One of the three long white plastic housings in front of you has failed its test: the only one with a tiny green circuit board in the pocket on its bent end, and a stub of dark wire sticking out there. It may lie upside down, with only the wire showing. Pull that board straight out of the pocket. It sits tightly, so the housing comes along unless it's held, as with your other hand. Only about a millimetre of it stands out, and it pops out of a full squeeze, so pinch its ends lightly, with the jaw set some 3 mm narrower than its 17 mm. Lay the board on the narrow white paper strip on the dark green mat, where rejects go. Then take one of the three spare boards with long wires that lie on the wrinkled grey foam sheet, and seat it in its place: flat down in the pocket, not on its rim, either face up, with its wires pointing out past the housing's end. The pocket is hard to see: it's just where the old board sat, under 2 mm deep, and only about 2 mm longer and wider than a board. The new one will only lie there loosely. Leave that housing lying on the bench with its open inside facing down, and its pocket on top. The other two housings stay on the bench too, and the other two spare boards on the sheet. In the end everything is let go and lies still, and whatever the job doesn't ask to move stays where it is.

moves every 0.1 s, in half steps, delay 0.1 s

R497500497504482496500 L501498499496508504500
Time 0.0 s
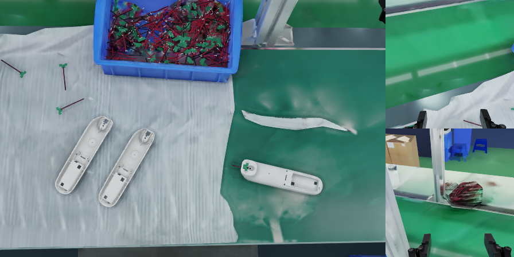C576 R583649337472526592596501529070e597667204 L419686331524559577596495474071e419674206

R493500496508462491500 L504498496493518510500
R497508489511450486500 L508490491490526516500
R493512484513442482500 L515486484489530517500
R487516479511440477500 L523476480487532518500
R480514477511442474500 L528472474487532518500
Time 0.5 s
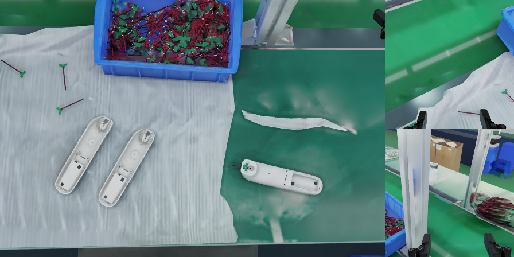C576 R578649333439522576575487565070e609658206 L422685328531568566590501456071e406667208

R472512472513442470500 L535462470487532518500
R469512469511444466500 L539462466487532518500
R466512466510446462500e560416551 L541458464490532518500
R462512462508446460500e558404549 L544456462489532517500
R459518456507448456500 L545454460487532518500e434404541
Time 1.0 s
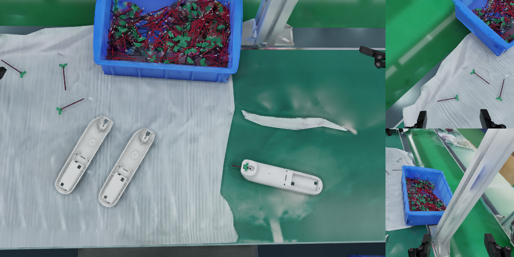C576 R569652324416537540527464589070e622643219 L432676319537580548574506433071e389652215

R456516456507450453500 L544454462489532520500e438396546
R453510456507452450500e519434555 L537456463490532521500
R452506458508454449500e523410554 L541456462489532520500
R456508454507456445500 L539458466490532518500
R456506454507458442500 L534458472490532518500e486412557
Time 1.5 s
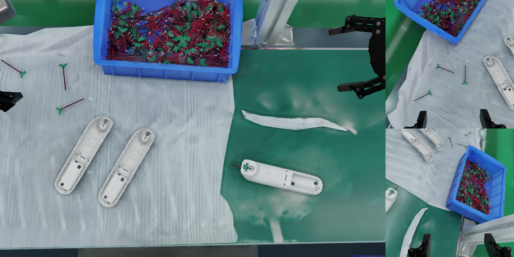C576 R558658313429569508472461588070e629625232 L444666308535590527551506414071e378630227

R456506454505460435500e495378576 L530464476490532518500e489396554
R454510449504458422500e478350593 L520466480489530520500
R463510452502460415500e457312606 L513472484490530518500e502388547
R474510452501460405500e430288616 L507476490490530518500e509388542
R498508465504466405500e420284604 L499482499493524518500e512408534
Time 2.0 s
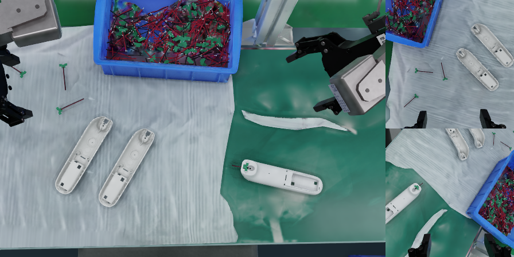C576 R546661305450587494444474578070e627609244 L451661301529595509527501404071e377611238

R522504477505474409500e411290587 L493486504496518516500e513428527
R541496493508484429500e430334551 L494490506499508507500
R544490504508494455500e455394517 L496496504
R521488507506500486500
hold
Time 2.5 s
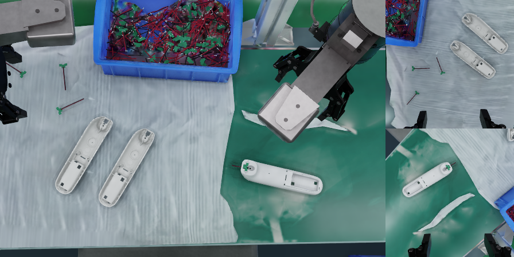C576 R547661301492599491427500569070e616582258 L451659301522597504517500401071e378599242

hold
hold
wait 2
R510504490497512509484
R520508480493524518484
R532528467490538530489
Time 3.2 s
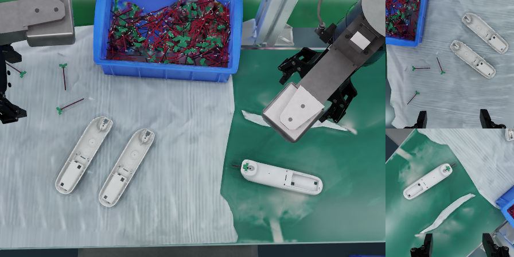C576 R548662300487599490431498573061e618585253 L451659302522597504517500401071e378599242

R541544459489546537500e571572391
R552564447488550541500e567598364
R555574445488550541500
R553584440486552543500
R553588437485552541500
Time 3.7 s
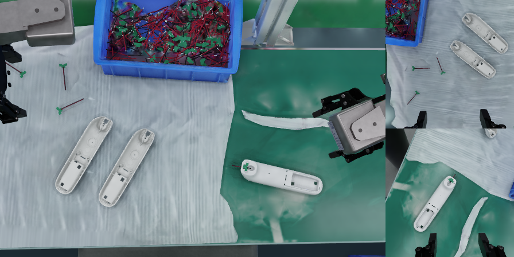C576 R560675289453588494468489594055e632604226 L451659302522597504517500401071e378599242

R546588442485552541500
R542588449485552541500e485506404
R527578459486548537500e494470449
R521576459482542530500
R503564469487526518500
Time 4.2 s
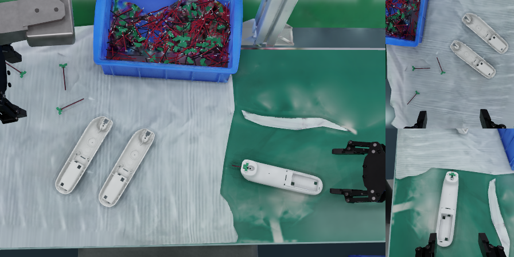C576 R568693279426566513513495599055e631614201 L451659302522597504517500401071e378599242

R490552482493510507500
R490526493e509480537
R499512496e506480525
R501506496
R501504496
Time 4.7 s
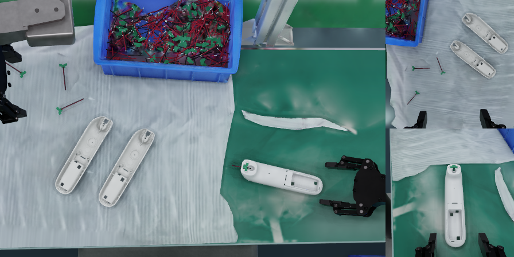C576 R567701276423561517521500598055e632610204 L451659302522597504517500401071e378599242

hold
hold
R487510504
R479518507
R475520500
R479518499e506488542
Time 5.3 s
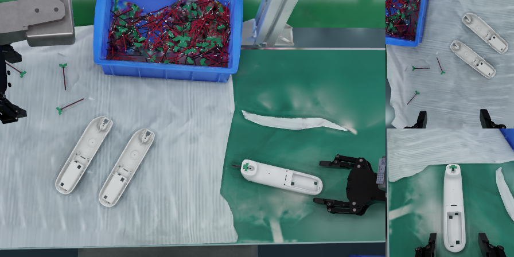C576 R564704277423562517521500598055e632610207 L451659302522597504517500401071e378599242

R483514500e503486540
R487512493
R490512493
R489510500
R487510501
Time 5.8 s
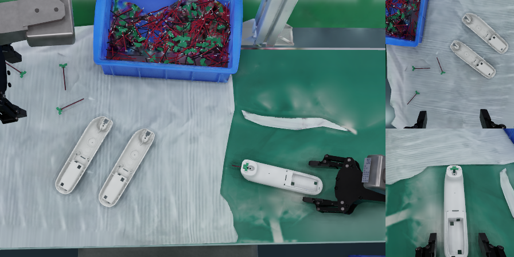C576 R561706278423562517521500598055e633608214 L451659302522597504517500401071e378599242

R489512500
R494508497
R499504496500498500465
R500502497500498500465
R500502497500500500476
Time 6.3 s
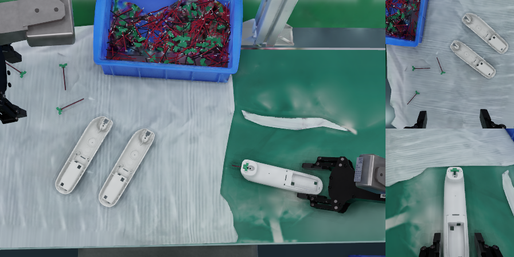C576 R559708278423561517521500598038e633609217 L451659302522597504517500401071e378599242

R500502497499500499488
R500502497499500499488
R500502497500500500488
hold
hold
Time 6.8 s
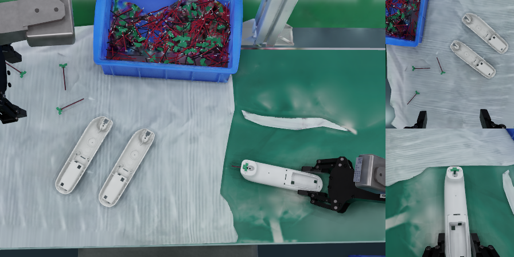C576 R559708278423562517521499598033e633609217 L451659302522597504517500401071e378599242

hold
hold
R501496499 L501500499503520500460
R501492499 L504500499506540500460
R499488501 L506502500506554500462
R497484506 L510504499507560501481
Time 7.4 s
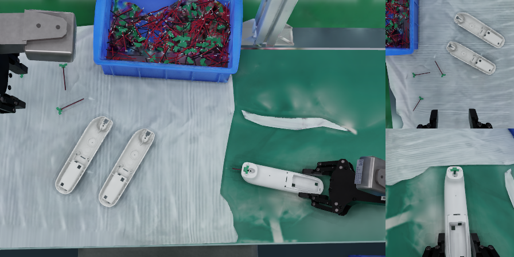C576 R559708277423562516521500598033e633608216 L452659301523597502497502400035e379598242

R496478507 L514508497507564501492
R496478507 L520510494507566501500
R494474509 L524512493507564501500
R494472509 L528512491508564500500
R492468509e500490489 L535514490508566500500
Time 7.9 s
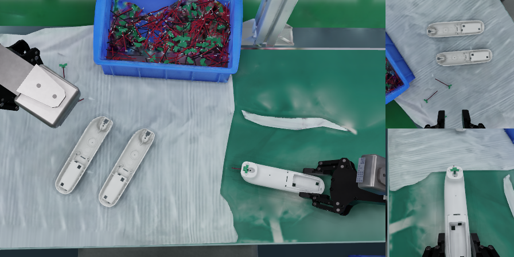C576 R558704277423562516520501598033e633608212 L457661300522597495442509419022e382592247

R487466507e499490490 L540518488507566501500e529474537
R482472502 L544520487506566500500e536470541
R479474502 L541520490507564501500
R475476506 L544520490508564500500
R473478507501502501490 L549522484507566499500
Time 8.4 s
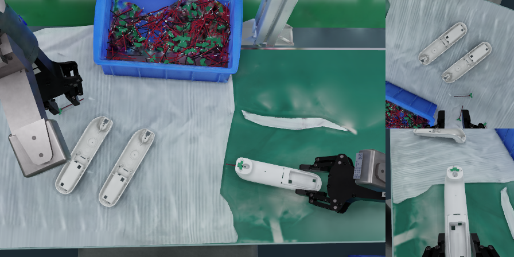C576 R555698277423562516520501598033e633607209 L467665297517598490407513467022e389587256

R470480510 L554524483506566500500e550480546
R469482509 L555526484506566500500e557476548
R468486510 L551524486507566501500
R466488509 L551524486508566500500
R466492509 L555526481507566499500
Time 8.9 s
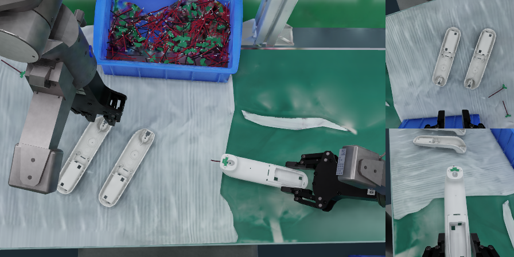C576 R548695278423562517522501598033e633607211 L479670294510599489404513526022e401585267

R466494506 L556526480506566500500e558514543
R465498504501502501490 L556526480506566500500e557522542
R465502504 L554528480506568500500
R466506503 L554528480504566499500
R467508502 L554528480503566497500
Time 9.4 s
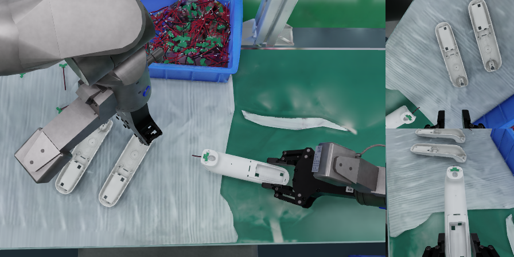C576 R540695279423562518523500597033e633608216 L491677291503600492437508577022e415590277

R470510502 L549526481504566499500e584432512
R470512502 L538528487509576503500e588430508
R473518502 L534530486510584504500e579462511
R479522502500502500490 L534532483509588506500e578474509
R484522502 L530532481507586504500e576464502
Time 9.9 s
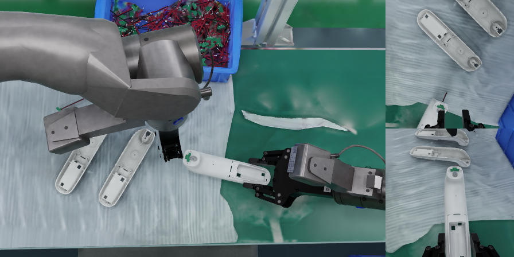C576 R534699280423562518523500597033e633610224 L502682288503600497481504598022e429584281

R489522500 L525530483507580504500e575456495
R493518501 L514534486506550506500e559476497
R497514503 L510540490501518504500
R499506504 L507528493
L503512494
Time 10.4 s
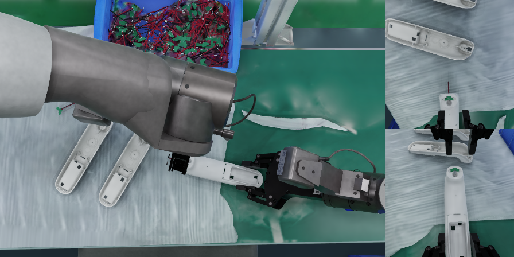C576 R532703279424562519524500597033e632611229 L507690286500600500523500597022e442580281

R499498504 L503502497
R499498504
hold
L500502497
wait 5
R500504500 L501506499
R500510500 L501512499
R500512497 L500512500
R500514494 L499512501
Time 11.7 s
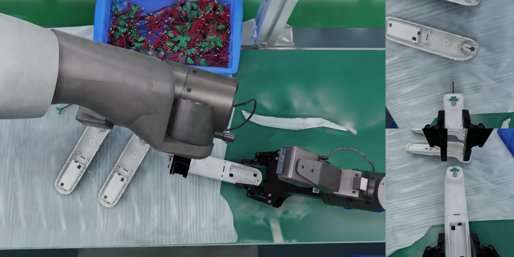C576 R532704280423561519524499597033e632611230 L507692285500600500524500597022e442582282

R501514496 L499514501500498500500
R501512496 L500512500
R501510496 L500512500e508498500
R499510496 L500514500e511498500
R500508497 L499510504503498500500
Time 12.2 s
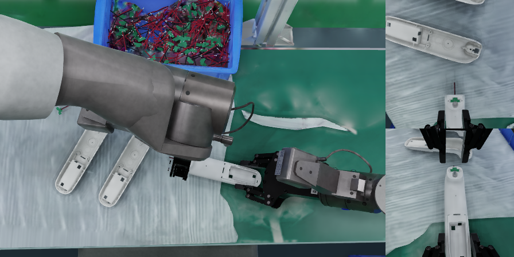C576 R532707280423561519524499597033e631612232 L507695285500600499523501597022e443583282

R501506496 L501508504
R501506496 L500512500
R501506496 L499512499
R500506497 L499506501
R500506497
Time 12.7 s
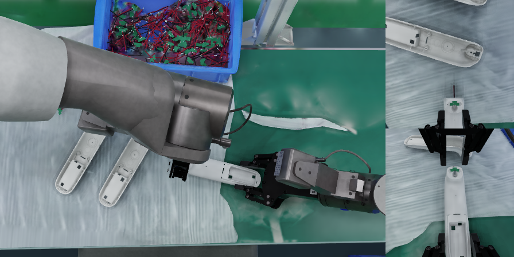C576 R532708280423561519524499597033e631613233 L507698285500600500522500598022e444584283

R499506496
R501508496
R501510496
R500500500 L500500500
R500500500500500500490
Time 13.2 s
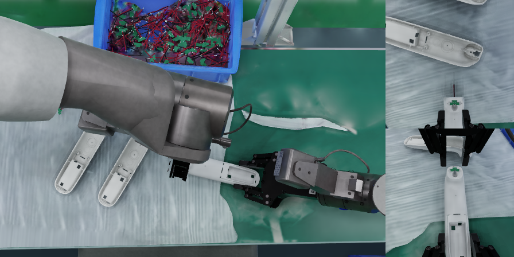C576 R531708280423561519524499597033e631613233 L507698285500600500522500598022e444585283

R501500499
hold
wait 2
L499506501
L497512503
L497512503
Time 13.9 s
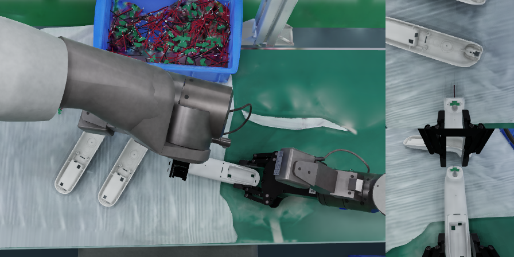C576 R531708280423561519524499597033e631613233 L507698285500600500522500598022e444585283

L499512504
L499512504500502500500
L497510503
L499508501
L500508500
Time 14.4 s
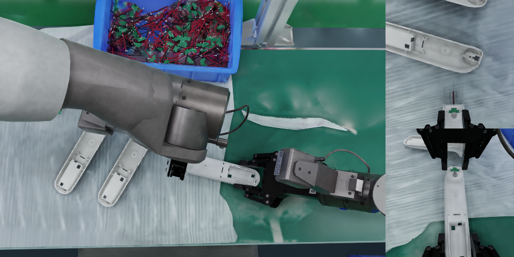C576 R531708280423561520524499597033e631613233 L506701286500600500523500597022e444586283

L501508501
L500506503
L500504503
hold
L501504501
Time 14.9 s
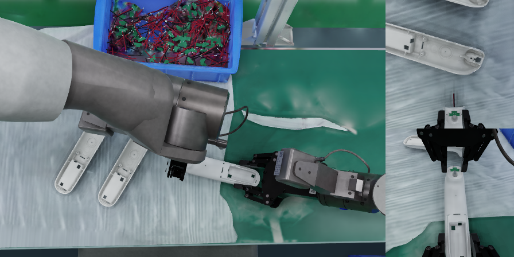C576 R532708280423561520524499597033e631613233 L506702286500600500523500597022e444587283

L500504503
L500504503
L500504503e496512504
L501504501e496514504
L500500500
hold
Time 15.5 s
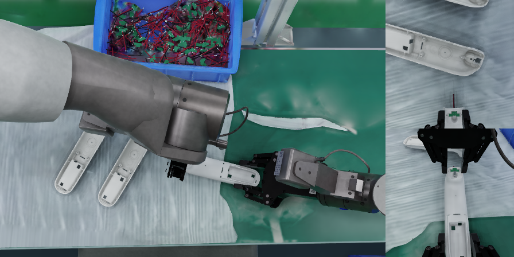C576 R532708280423561520524499597033e631613233 L506703286500600500523500597022e444588284

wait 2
L500502500
hold
L500506500500500500491
L500508500500500500491
L500508500500500500493
L500506503
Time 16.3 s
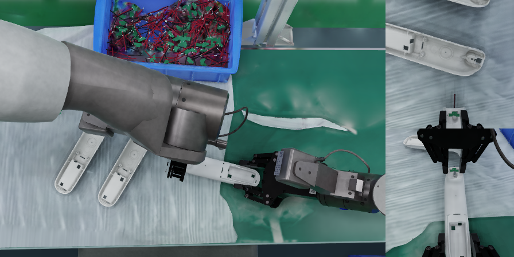C576 R532708280423561520524499597033e631613233 L506703286500600500523500597018e443589284

L499506501
L499506501
L499506501500500500507
L500506500
L500504500
L499504501
L499504501
L500504500
hold
L499502501
L499500501
hold
L500494500
L500488500
L500476500
L500466503
L500476503
L500490503
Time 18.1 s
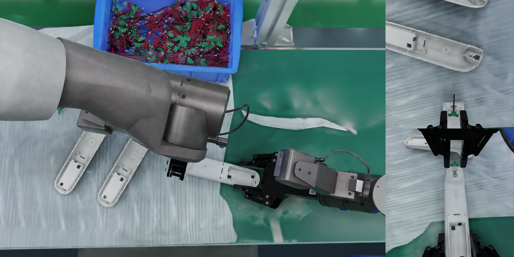C576 R531708280423561519524499597033e631613233 L506699286500600500523500597016e443587283

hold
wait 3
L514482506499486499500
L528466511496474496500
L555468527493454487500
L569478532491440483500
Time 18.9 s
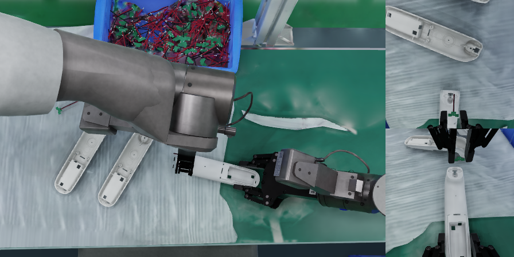C576 R531708280423561519524499597033e631613233 L510694287502600498509502600016e443587283

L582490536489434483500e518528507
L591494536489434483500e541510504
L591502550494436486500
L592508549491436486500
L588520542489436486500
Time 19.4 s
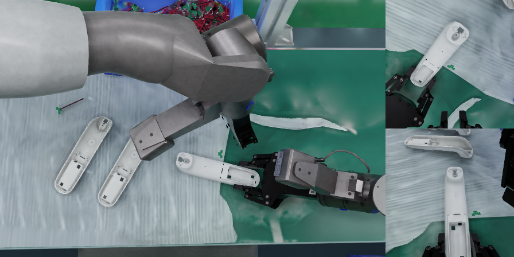C576 R531708280423561519524499597033e631613233 L532691296520598494453515587015e447594285

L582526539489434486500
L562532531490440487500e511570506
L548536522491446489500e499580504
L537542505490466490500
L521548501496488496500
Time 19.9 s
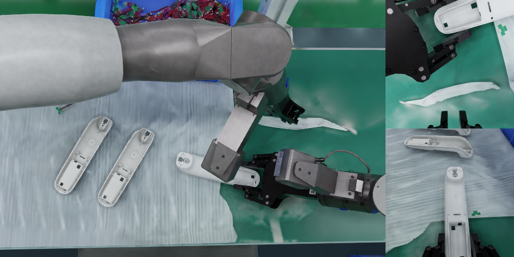C576 R531708280423561519524499597033e631613233 L548698304533594500419528551015e453606285

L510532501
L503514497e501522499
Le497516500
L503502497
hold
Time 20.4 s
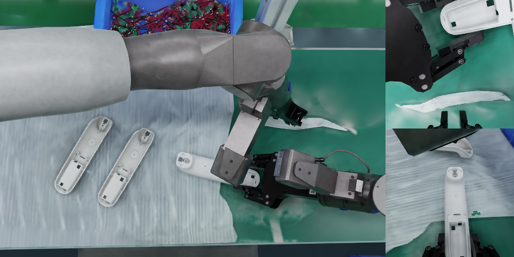C576 R531708280423561519524499597033e631613233 L551702304534594501418529549015e454612285

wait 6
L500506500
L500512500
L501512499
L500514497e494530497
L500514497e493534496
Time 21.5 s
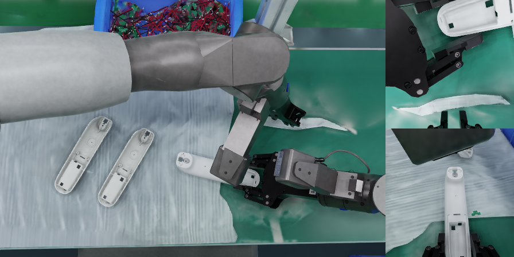C576 R531708280423561519524499597033e631613233 L550705305533594501418529549015e454613285

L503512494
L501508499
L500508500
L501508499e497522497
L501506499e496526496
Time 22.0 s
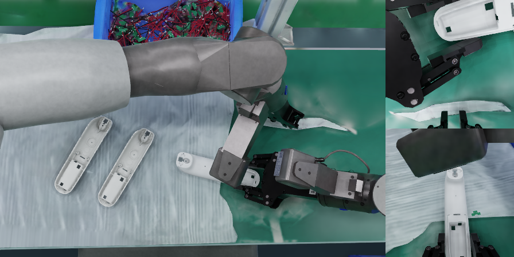C576 R531708280423561519524499597033e631613233 L550707305534594501418529549015e454618284

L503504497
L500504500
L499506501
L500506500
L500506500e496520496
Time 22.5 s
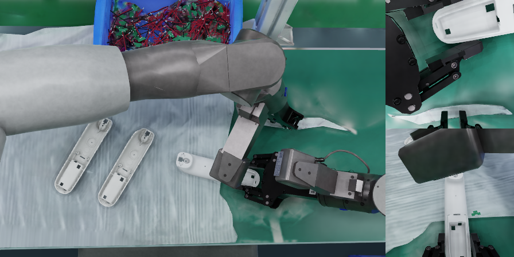C576 R531708280423561519524499597033e631613233 L551708304534594501418529549014e453622284

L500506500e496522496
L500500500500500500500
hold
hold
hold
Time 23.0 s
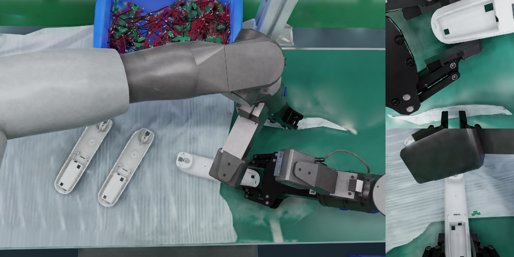C576 R531708280423561519524499597033e631613233 L551708304534594501418529549014e453624283

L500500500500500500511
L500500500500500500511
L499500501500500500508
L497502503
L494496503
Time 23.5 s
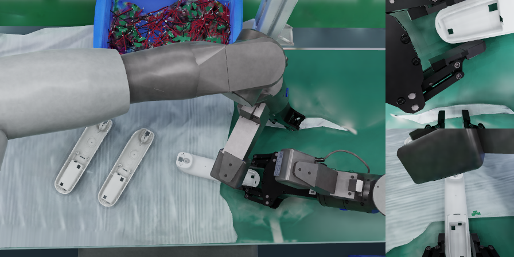C576 R531708280423561519524499597033e631613233 L551708304534594500418530549022e453623283

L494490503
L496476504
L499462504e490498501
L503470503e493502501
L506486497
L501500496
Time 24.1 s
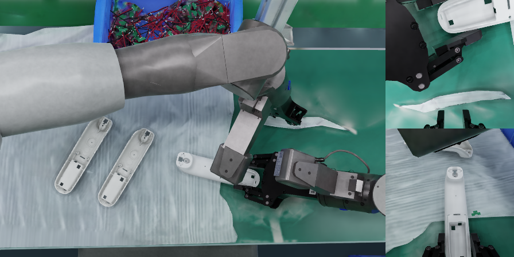C576 R531708280423561519524499597033e631613233 L550703305534594501418529549023e452622284

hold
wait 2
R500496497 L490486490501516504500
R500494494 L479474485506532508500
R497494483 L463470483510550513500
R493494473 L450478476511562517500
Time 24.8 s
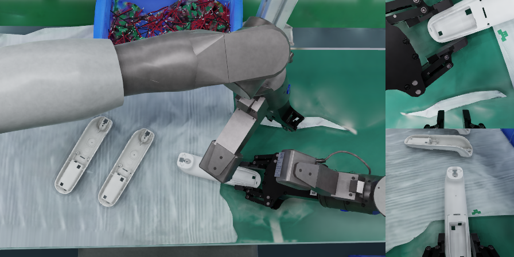C576 R532708280423561520524499597033e631613232 L547700302530595497426525563023e451620284

R490496468 L439486471511566520500
R491500466 L435488464511566520500
R494500477 L436496462513566518500
R496502487 L436504465513568518500
R496502496 L440514475513562521500
